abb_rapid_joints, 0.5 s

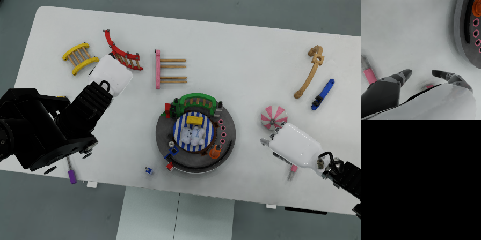R joints 73 -65 -26 100 -120 -25 6, 345 -226 27, 3 27 -96, 55 80 25, 32, tips -26 134 201, -32 181 214, -39 127 163, -60 130 156, -82 134 150. L joints -124 18 63 -103 50 12 27, 445 198 121, -1 14 -99, 93 -36 -6, 31, tips 28 113 189, 30 180 200, 37 127 148, 58 132 142, 80 136 135. Camera 184 -1 773, 29 4 -96, 9 -100 -1
T_ROB_R: MoveAbsJ [73.5,-64.5,-26.1,100.1,-120.0,-25.4,5.9], vmax, fine, tool0;
T_ROB_R: g_MoveTo 31.8;
T_ROB_R: Set_thumb [-25.6,133.5,201.4];
T_ROB_R: Set_index [-32.0,181.2,214.2];
T_ROB_R: Set_middle [-39.0,127.4,163.1];
T_ROB_R: Set_ring [-60.3,130.3,156.1];
T_ROB_R: Set_little [-81.6,133.8,150.4];
T_ROB_L: MoveAbsJ [-124.5,18.0,63.4,-103.0,49.6,12.3,26.7], vmax, fine, tool0;
T_ROB_L: g_MoveTo 30.9;
T_ROB_L: Set_thumb [28.0,113.3,189.3];
T_ROB_L: Set_index [30.0,180.2,199.9];
T_ROB_L: Set_middle [36.9,127.0,148.2];
T_ROB_L: Set_ring [58.4,132.0,141.5];
T_ROB_L: Set_little [79.6,136.0,134.9];

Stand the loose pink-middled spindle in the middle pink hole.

T_ROB_R: MoveAbsJ [84.7,-67.9,-40.3,92.9,-132.1,-28.3,16.1], vmax, fine, tool0;
T_ROB_R: g_MoveTo 38.1;
T_ROB_R: Set_thumb [-25.5,133.6,201.4];
T_ROB_R: Set_index [-32.0,181.1,214.2];
T_ROB_R: Set_middle [-38.9,127.4,163.0];
T_ROB_L: g_MoveTo 35.2;
T_ROB_L: Set_thumb [28.0,113.7,189.3];
T_ROB_L: Set_index [30.1,179.4,199.9];
T_ROB_L: Set_middle [36.9,127.0,148.1];
